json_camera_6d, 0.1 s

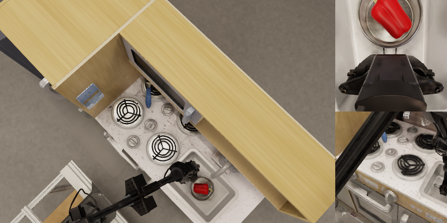R 90 255 1220, 13 33 93, -74 66 -13, 44. Camera 1285, 0 -19 -98
{"arm": {"position": [0.090, 0.255, 1.220], "rotation": [0.656, 0.678, -0.332, -0.744, 0.655, -0.131], "gripper": 0.044}}

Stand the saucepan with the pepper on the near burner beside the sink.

{"arm": {"position": [0.092, 0.262, 1.236], "rotation": [0.654, 0.679, -0.334, -0.743, 0.659, -0.115], "gripper": 0.039}}
